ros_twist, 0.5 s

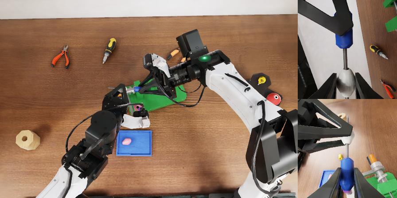R 331 48 211, -15 89 -42, 96 4 -26, 15. L 324 111 220, 93 -21 -29, -24 21 -95, 21. Camera 39 34 883, 36 0 -93, -2 -100 -1

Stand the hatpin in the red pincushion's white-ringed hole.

right_twist: {linear: {x: -0.001, y: 0.000, z: -0.001}, angular: {x: 0.00, y: 0.00, z: 0.00}}
right_gripper: {position: 0.000}
left_twist: {linear: {x: 0.001, y: -0.031, z: -0.006}, angular: {x: 0.00, y: 0.00, z: 0.00}}
left_gripper: {position: 0.018}
